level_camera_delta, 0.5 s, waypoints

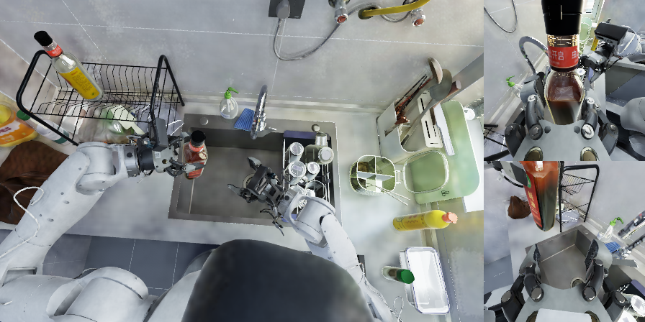R -10 684 195, -82 14 56, 57 0 82, 91. L -112 599 224, 95 21 22, 23 0 -97, 65. Camera 931, 0 95 32, 100 0 0

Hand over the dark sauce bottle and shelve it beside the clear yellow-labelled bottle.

R612521472500519501501 L390479539499473499460
